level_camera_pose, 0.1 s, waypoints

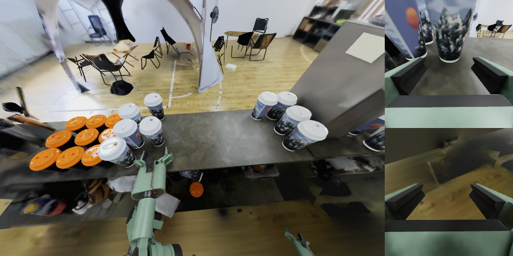R 790 1210 -133, 27 70 66, 92 0 -38, 75. L -172 449 218, -17 34 93, 98 -1 19, 75. Base. Camera 483, -1 79 61, 100 1 0
R698803217527570566592500462075 L457612304483534593598499519075 B500500500

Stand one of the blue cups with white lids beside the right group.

R698803217528569567592500462075 L456612306
